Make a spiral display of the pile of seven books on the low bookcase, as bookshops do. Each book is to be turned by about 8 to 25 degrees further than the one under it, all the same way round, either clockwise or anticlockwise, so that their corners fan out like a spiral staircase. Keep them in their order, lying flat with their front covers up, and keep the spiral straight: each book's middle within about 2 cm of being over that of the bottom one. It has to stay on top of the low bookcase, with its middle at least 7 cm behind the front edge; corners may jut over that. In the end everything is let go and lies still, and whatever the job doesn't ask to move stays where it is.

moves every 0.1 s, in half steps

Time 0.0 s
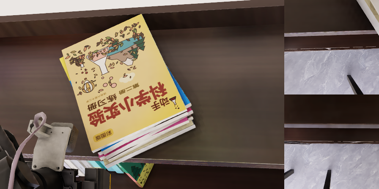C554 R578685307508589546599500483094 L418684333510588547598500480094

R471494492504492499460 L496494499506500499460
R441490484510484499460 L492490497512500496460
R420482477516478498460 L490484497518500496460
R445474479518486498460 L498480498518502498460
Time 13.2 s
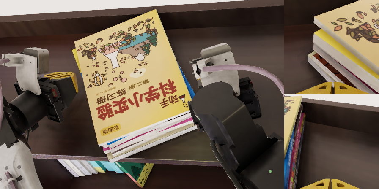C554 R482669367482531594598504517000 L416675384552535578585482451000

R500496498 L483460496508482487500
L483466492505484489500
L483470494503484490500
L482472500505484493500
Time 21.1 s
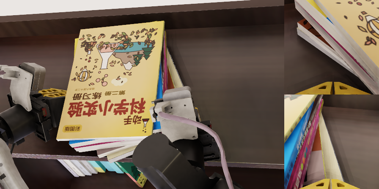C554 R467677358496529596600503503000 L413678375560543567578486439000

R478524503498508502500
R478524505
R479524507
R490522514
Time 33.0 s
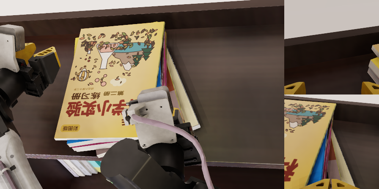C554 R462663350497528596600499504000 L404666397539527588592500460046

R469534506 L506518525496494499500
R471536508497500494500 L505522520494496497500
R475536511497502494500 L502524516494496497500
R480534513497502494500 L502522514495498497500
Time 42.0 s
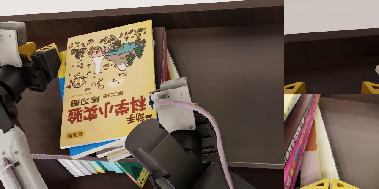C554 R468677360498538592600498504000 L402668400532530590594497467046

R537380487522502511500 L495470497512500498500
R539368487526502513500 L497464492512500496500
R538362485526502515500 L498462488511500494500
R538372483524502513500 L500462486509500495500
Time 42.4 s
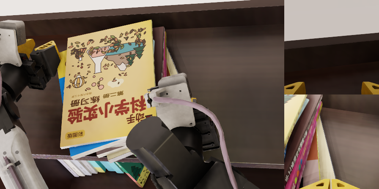C554 R468672359496534594600497505000 L402667401533526591594498466046

R538380485522504513500 L494462483507500495500
R539384487522504513500 L489460481508500497500
R539386487520504513500 L488458484510500497500
R539388487520506513500 L486458484510498497500
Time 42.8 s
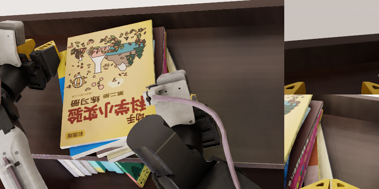C554 R469669359495532595600497506000 L402667401534525591594497466046

R541390486520506513500 L482460484508498499500
R542400486516506512500 L480462485508500499500
R543404488516506512500 L478462485508500499500
R543402488516506514500 L476470489508500499500
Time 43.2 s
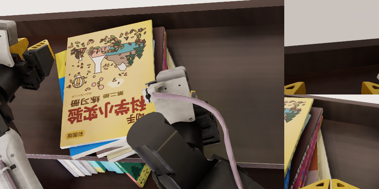C554 R469667359495531595600497506000 L400663399533523591594498466046

R541408488516506512500 L481484495
R539408489516506512500 L484492498
R539410489516506512500 L486492500
R539412489516506512500 L486492500
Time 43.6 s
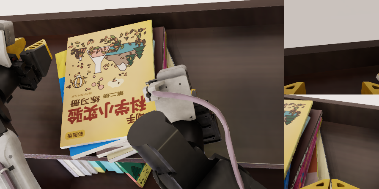C554 R469666359495530595600498506000 L400662398533523591594498466046

R537414489514506512500 L486494500
R535422487514506510500 L484498500
R527442488511504509500 L486498500
R513474494505502503500 L492498501
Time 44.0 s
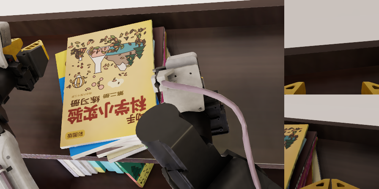C554 R474653357495523597600503504000 L398662398533522592594497466046

R503504504 L498496500
R493524509 L500496500
R491526507 L500496500
R491524507
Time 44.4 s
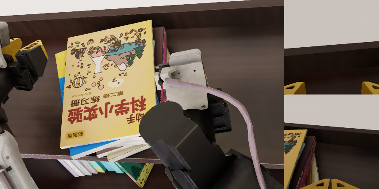C554 R475652357496522597600504503000 L398662398534522592594497466046

R491524507
R491522507
R491522507
R491518505
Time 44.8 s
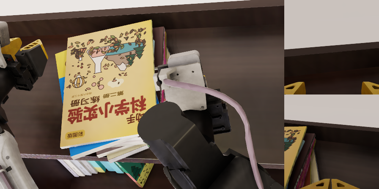C554 R475654357496524597600503503000 L398662398534521592594497466046

R494510503
R498504500
hold
hold
R505520505496502499515 L500508500498498502500
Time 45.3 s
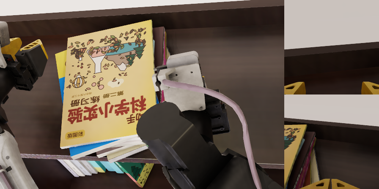C554 R474655358496524597600502503002 L398662398534521592594497466046

R512540513494504499515 L500516500494498503500
R519556518490506497527 L500526500493496505500
R523552517490506499517 L498530502491494505500
R519528509494504503508 L498530502493494505500
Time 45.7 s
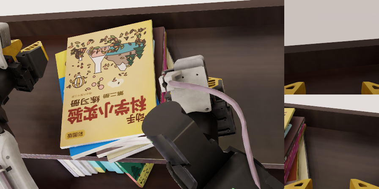C554 R477664361500530595600498500030 L397663398532523592595498467046

R515522506495502505513 L498526500493496505500
R510514503497502506513 L500524498492496503500
R510508503499502506507 L503516495495496505500
R510508501499502506500 L503516495495496505500
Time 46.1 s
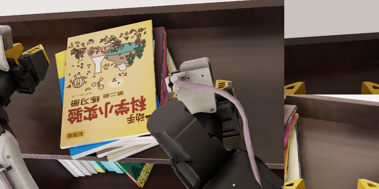C554 R478669362502533594600496499043 L396667399531526592595497469046

R510504501499502506500 L503512495495496505500
R510500501501502508506 L507502493497498505500
R510500501501502508506 L509502493497498505500
R510502501499502506500 L509502493497498505500
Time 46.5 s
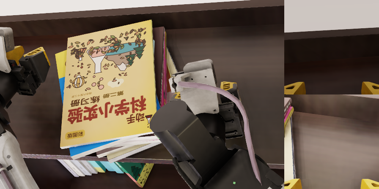C554 R479672363503535594600496498049 L396668399530527592595497470046

R508492497501502506500 L509502493
R505488495501500508500 L509502493
R505488495501500506500 L511502492
R505488495503500506500 L511500492
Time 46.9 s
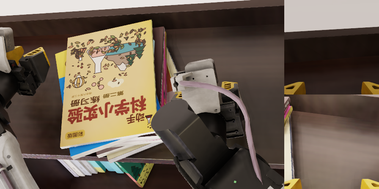C554 R479673364503535594600496498049 L395669399529528592595498470046

R505486495503500506500 L511500492
R505486495503500506500 L511492492
R505482493503500506500 L513486492
R505482493503502506500 L513482494
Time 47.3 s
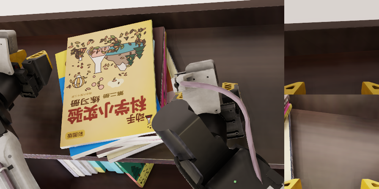C554 R479674364503536593600497498049 L396671399529530591596497471046

R505480493503500506500 L509480495
R505480495 L503488495
R503484495 L500496498
R502492498
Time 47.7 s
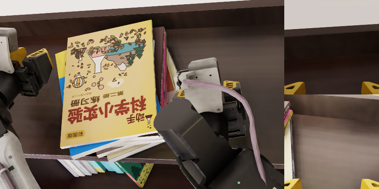C554 R480671363502535594600499498049 L397669398529529591596499471046

hold
R498504502
R498504500
R498504502
R498504502
R498504502
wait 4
R487504494500498498500 L508500487
R474504485500494498500 L517502473500498500500
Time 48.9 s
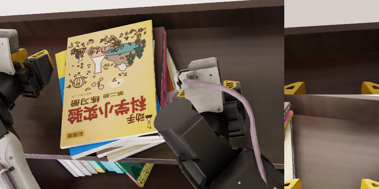C554 R480671363502534594600499498049 L398670397529529591596499471046

R465502479500492498500 L524500468
R458504475500492498500 L526496470
R453502470500490500500 L527500494
R453504470500490500500 L533508518
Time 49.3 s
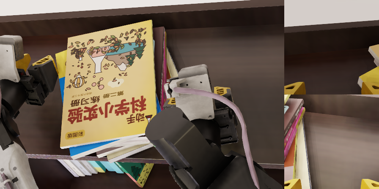C554 R475671360498534594600499502049 L402667393528528592596501471046

R460504475500492498500 L531514532497502496500
R464504477500492498500 L525518535495502497500
R467502478500492498500 L517518538495502497500
R462502475500492500500 L516518542495504497500
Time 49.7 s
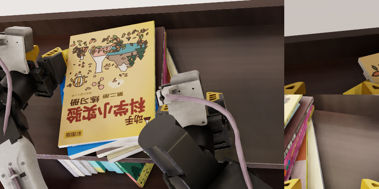C554 R472671358496534594600499505049 L407665395529527592595502469046

R460504473500490500500 L516522546493504495500
R462504473500492500500 L514530546491504495500
R462504473500492498500 L514532546493502495500
R462504473500490498500 L514530546493502495500
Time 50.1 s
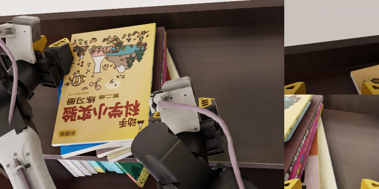C554 R469670355493534594600499507049 L411665399532527591594502466046

R457504470500490498500 L514530544493502495500
R457506470500490498500 L514532544493502495500
R459506469500490498500 L512534541493502495500
R464506473500490498500 L511536539493502495500
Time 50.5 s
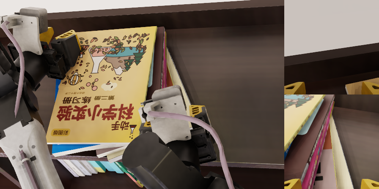C554 R465670352490534594599499511049 L414664403535527590593502464046

R471506478500492498500 L504536532493500495500
R477506483498494498500 L500536526491500495500
R489506491 L487536522492496497500
R494506497500498498500 L481534521494496497500
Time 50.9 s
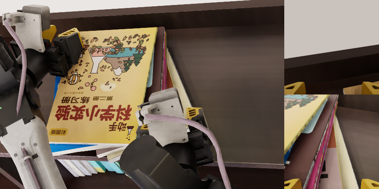C554 R464670352489534594599500511049 L415664403535527590593502463046

R498506500 L476536519494494497500
R500506500498500498500 L476536519494496497500
R502506502 L474536518494494497500
R505506505498500498500 L472536518494494497500
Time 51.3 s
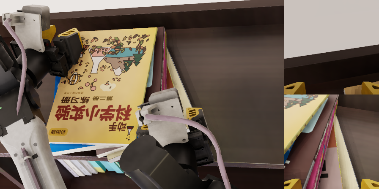C554 R464671352489534593599500512049 L415664403535527590593502464046

R509504509500502498500 L468536517494494497500
R511504509 L468536517494494497500
R511504507 L472536518494494497500
R505504503 L478536519494496497500
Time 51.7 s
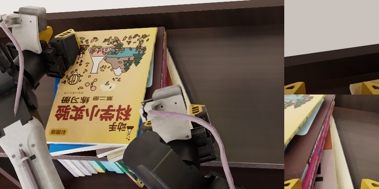C554 R465671353490534593599500511049 L413664403534527590594502465046

R502504500 L478536519494496497500
R500504500 L480536519494496497500
R500504500 L480536519494496497500
R500504500 L482532517494496497500
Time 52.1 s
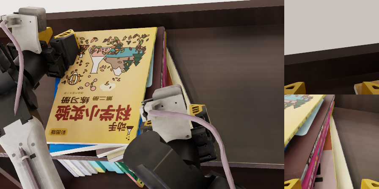C554 R465670353490534594599500511049 L412665404533527590594501465046

R500506500 L486526512495498497500
R500506500 L489524508
R500504500 L491524507
R500506500 L493524507
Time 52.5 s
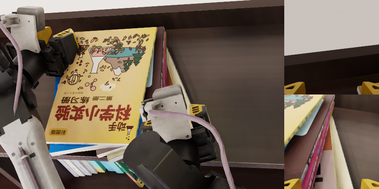C554 R465670353490534594599500511049 L412665405534527590594499465046

R500504500 L493522505
R500506500 L495522505
R502504500 L495522505
R500506500 L495520505
R500506500 L495520505
R502504500 L495520505
R502504500 L495520505
R500504500 L495520505
R500504500 L495520505
R500504500 L495520505
R500504500 L495520505
R500504500 L495520505
R500504500 L495506505500498500500
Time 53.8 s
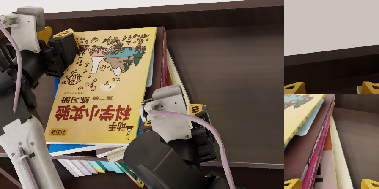C554 R465670353490534594599500511049 L412665405534527590594499465046

R500504500 L494494503504498497500
L494482503508498497500
L496472501509498495500
L499464496509498493500
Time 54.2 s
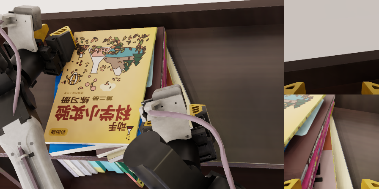C554 R465671353490534594599499511049 L410665406533523591594500466046

L505458493509500493500
L511460490507502493500
L514458488507502495500
L516458488508502497500
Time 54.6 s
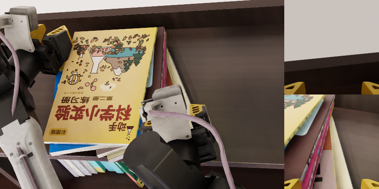C554 R465671353490534594599499511049 L408665407532522592594499467046

L516458488508502499500
L518458487508504499500
L518458487508504499500
L518460487506504499500
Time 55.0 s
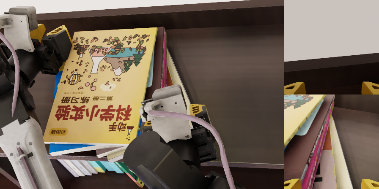C554 R465671353490534594599499511049 L408665407532522592595498467046

L516460488506504499500
L516460488508502501500
L514460488508502501500
L512466486506502501500
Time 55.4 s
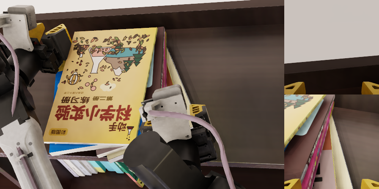C554 R465671353490534594599499511049 L408664407532521592595497468046

L510470486
L510470486505502503500
L509474489505502503500
L507478493
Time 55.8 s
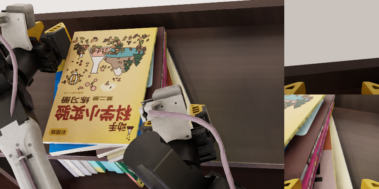C554 R465671353490534594599499511049 L409662406532520592595498467046

L503488495
hold
L500504502
L500504502
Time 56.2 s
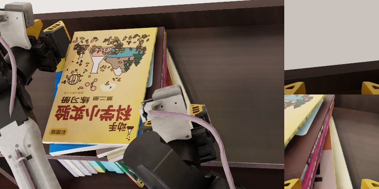C554 R466671353490534594599499511049 L409659405533519593594499467046

L500504502
L500504502
L498506502
L498506502
L500504502
L500504502
L498504502
L471504494500494498500
L442504486500488498500
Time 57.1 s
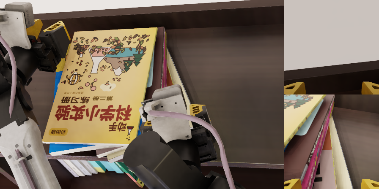C554 R466671353490534594599499511049 L409659405532519593594499467046

L444504486500490498500
L429512471496488501500
L435518467494492501500
L449520467494494501500
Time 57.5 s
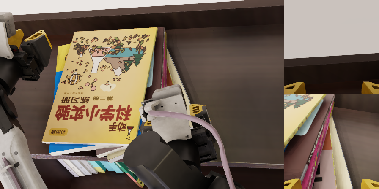C554 R466671353490534594599499511049 L398660401526520594596500473046

L473526465490502501500
L497532466488508502500
L508530469490512503500
L508526471492512503500
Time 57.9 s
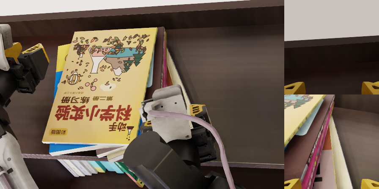C554 R466671353490534594599499511049 L398664397529526592595499470046

L503522475494508503500
L501520480494506503500
L499520480492506501500
L499520480492506501500
